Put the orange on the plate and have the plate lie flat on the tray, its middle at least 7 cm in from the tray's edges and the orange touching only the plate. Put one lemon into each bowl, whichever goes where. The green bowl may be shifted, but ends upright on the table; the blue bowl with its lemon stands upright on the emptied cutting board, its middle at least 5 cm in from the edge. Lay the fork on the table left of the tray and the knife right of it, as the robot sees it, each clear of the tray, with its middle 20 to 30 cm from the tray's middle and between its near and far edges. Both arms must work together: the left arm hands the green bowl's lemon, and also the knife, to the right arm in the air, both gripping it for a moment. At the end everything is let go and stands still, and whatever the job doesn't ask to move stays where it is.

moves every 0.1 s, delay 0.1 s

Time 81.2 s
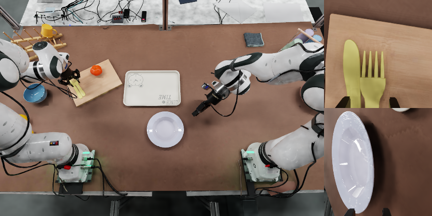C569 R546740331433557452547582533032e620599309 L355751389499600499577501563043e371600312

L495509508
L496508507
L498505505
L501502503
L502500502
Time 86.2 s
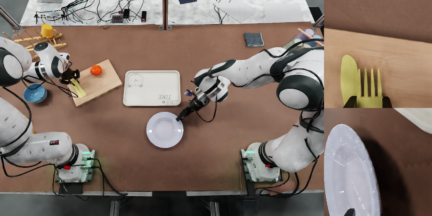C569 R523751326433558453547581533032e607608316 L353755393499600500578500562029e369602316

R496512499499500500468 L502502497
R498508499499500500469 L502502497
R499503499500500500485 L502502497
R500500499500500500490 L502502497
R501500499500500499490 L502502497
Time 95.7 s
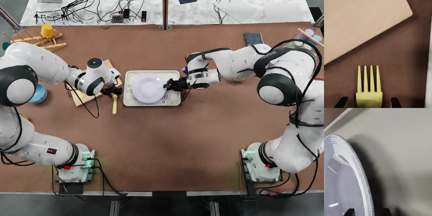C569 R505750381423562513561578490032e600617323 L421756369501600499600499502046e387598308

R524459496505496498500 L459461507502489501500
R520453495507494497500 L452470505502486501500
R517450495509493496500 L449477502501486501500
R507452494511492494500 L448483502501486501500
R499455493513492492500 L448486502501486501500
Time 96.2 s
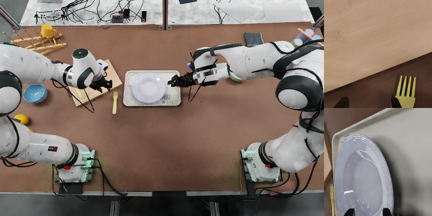C569 R511735380423563513563577500032e607608315 L407745374500600499599500516046e383594298

R486464491516490491505 L449488503501486501495
R475473489518488490505 L449489503501486500495
R466482488519487489505 L450489504501486500494
R460488492520486489500 L450489504501487500500
R454491496521486489500 L451490505501487501500
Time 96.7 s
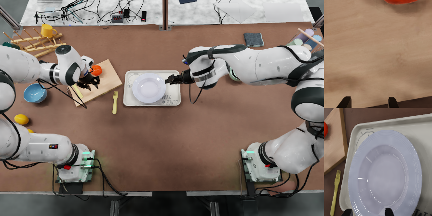C569 R506722375428568514569568523037e609602306 L388743377500600499594500534041e379593296

R451493499521487490500 L451490506501487501500
R448497501521487490500 L452491508501486501500
R446502502520487490500 L451492509501486501500
R444505502520488490500 L451494510501485501500
R443505502519489491500 L451497511500484500500
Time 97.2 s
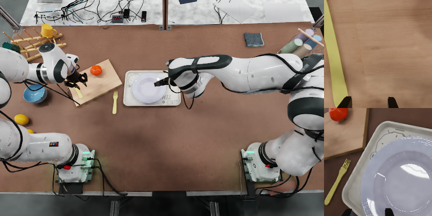C569 R491716369434573518569550552037e603604302 L370741379500600500587500549040e375593296

R443505502519490491505 L452504511500485500500
R444503503519490492505 L454512513500486500500
R444502503519490492506 L465523511499490501500
R446501503519489492500 L476530510499494501500
R457502507515493495500 L487527510
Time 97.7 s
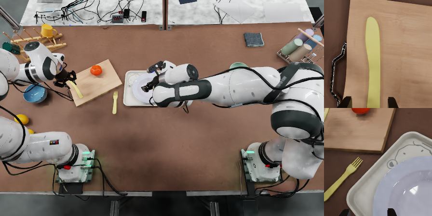C569 R474714364439576524563528572043e592608298 L354743381501600499578500562040e372594299

R459502506514493495500 L493519509
R463503508513493496500 L494511508
R464502508512493496500 L495504508
R465502507511494496500 L495501507
R468502506509495497500 L495501506
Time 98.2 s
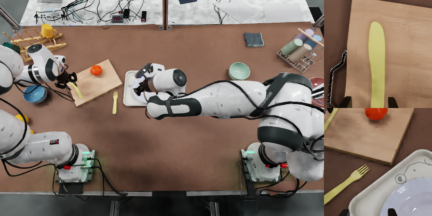C569 R464713362441576529557513581044e585612291 L353748382501600498578501563040e370597305

R471502506508496497500 L496501506
R473503506508496498500 L496502505
R475503506507496498500 L498502503
R475503506507496498500 L499502502
R475502505507497498500 L501502501
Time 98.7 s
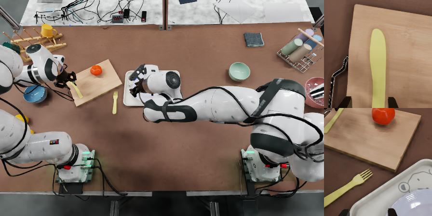C569 R459713361442575531553506584044e581615288 L351748383500600499577500564040e370597305

R476502505506497498500 L502501501
R479503505505498499500
R482503505505498500500
R484504506504499500500
R485503507504499500500
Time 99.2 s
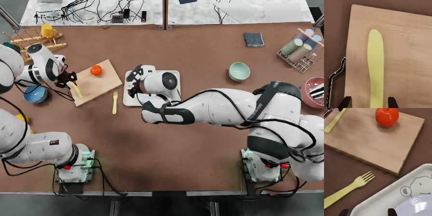C569 R456712361443576532552503586044e580617286 L352749383500600499578500563040e370597306

R485503507504499500500
R486503506504499500500
R488502504
R492501502
R496499501
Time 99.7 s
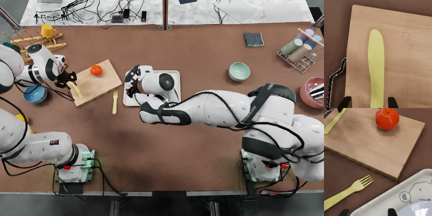C569 R453714362443575534551500586044e577620286 L352749383500600499577500563040e370597306

R500497501
R502496500
R503497500
R503498499
R503498498
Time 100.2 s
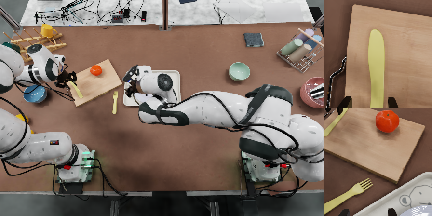C569 R452713363443574535551499586044e576621286 L352749383500600499577500564040e370597306

R503498498
R503498498
R503498498
R503499498
R503499498
R503499498
R503499498
R503500498
R503500498
R502501498
R500501498
hold
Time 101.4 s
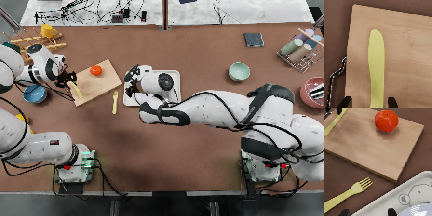C569 R453713363443574534551499586044e577620286 L352749383500600499577500564040e370597306

hold
L499502501
L499504503500501500500
L499505504
L498508506
L498510507500502500500
L498511508
L498514508
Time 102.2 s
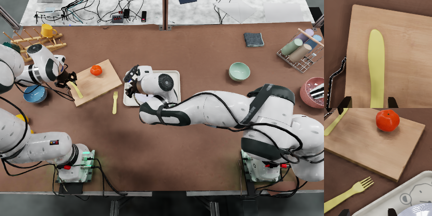C569 R453713362443574534551500586044e577620286 L352749383500600499577500564040e370597307

L498515508
L498515507
L498512507
L498509506
L498506506
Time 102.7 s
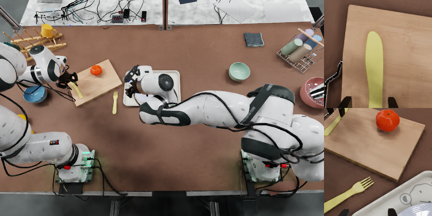C569 R453713362443574534551500586044e577620286 L352752384500600499577501563040e370599309

L498505506
L498505505
L498505505
L498505504
L498504503
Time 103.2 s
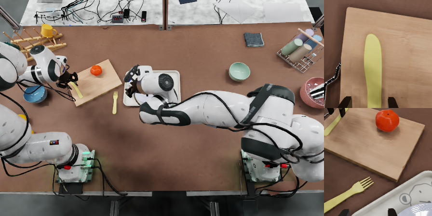C569 R453713363443574534551500586044e577620286 L352753385500600499578501563040e370599310

L499504502
L499503501
L500503500
L500503500
L500502499
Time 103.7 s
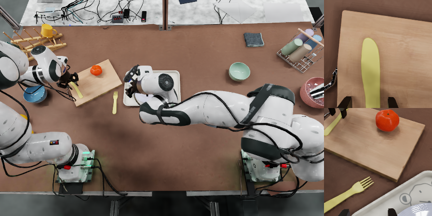C569 R453713363443574534551500586044e577620286 L351754386499600499578501562040e370600312

L500502499
L500502499
L500503499
L500503500
L500503500
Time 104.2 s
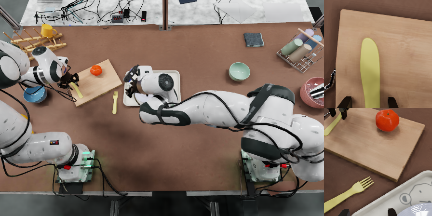C569 R453713363443574534551500586044e577620286 L351756386499600499579501562040e369601313

L500503500
L500504499
L500505499
L500500500500500500500
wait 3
L500500499500500500487
L500500499500500500487
L500500499500500500487
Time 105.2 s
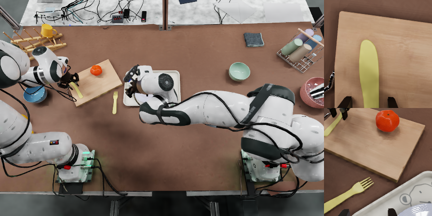C569 R453713363443574534551500586044e577620286 L351756386499600500579501562034e369601314

L499501497
L499501497
L499501497
L499501497
L499501497
L499501497
L499501497
L499501497499500500492
L499501497499500500492
L500501497499500500493
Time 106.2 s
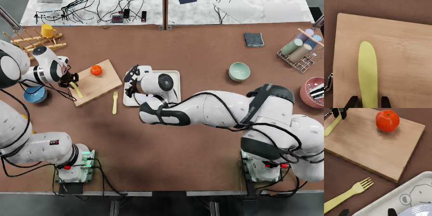C569 R452713363443574534551499586044e577620286 L351756387499600500579501562024e369601314

L500501496
L500501496
L500501496
L500501496
L500501496
L500501496
L500501496
L500501496499500500479
L500501496499500500479
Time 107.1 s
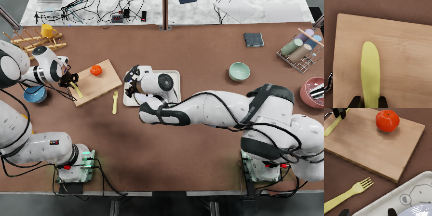C569 R452713363443574534551499586044e577620286 L351756387499600500579501562021e369601314

L500501496499500500479
L500501496
L500501496
L500501496
L500501496
L500501496
L500501496
L500501496
L500501496
L500501496
L500501496
L500501496
L500501496
L500501496
L500501496
L500491496
L500481496
L508470495499499500490
L515458495
L527451496501497500490
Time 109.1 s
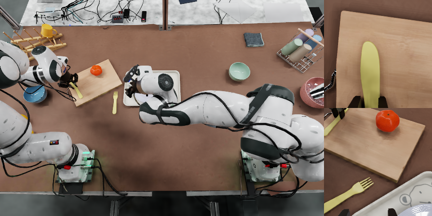C569 R452713363443574534551499586044e577620286 L351755386500600498579501562021e370600312

L537449495502495500490
L544453492502493501490
L548459489501493501490
L549464488501493501490
L548468488501493502490
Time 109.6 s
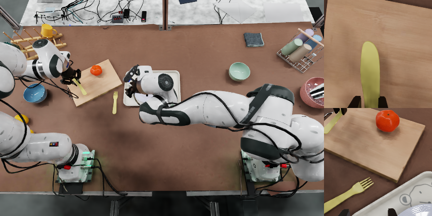C569 R452713363443574534551499586044e577620286 L364743385501600498575500566021e373596302

L546470488501493502490
L546472488502493502490
L545472488502493502490
L545473488502494502490
L545473488502494502490
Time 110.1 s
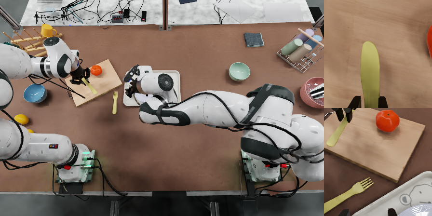C569 R452713363443574534551499586044e577620286 L381738383501600498570500572021e377593296

L546473488502493502490
L546474488502493502490
L546474488501493502490
L545474488501493501490
L545474489502493501490
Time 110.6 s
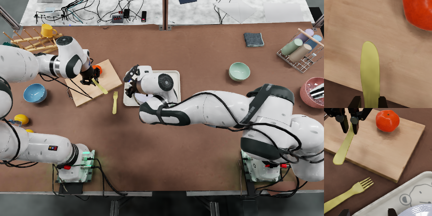C569 R452713363443574534551499586044e577620286 L398734380501600498565501576021e380592291

L546473491502492501490
L548472491502492501490
L549472492501492500490
L548472493501492500490
L536476496501494500490
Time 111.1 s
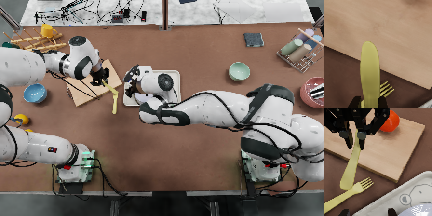C569 R452713363443574534551499586044e577620286 L414730376500600499559501581021e382592288

L532477496501494500490
L529478496501494500490
L528479496501494500490
L527479496501495500490
L525480497501495499490
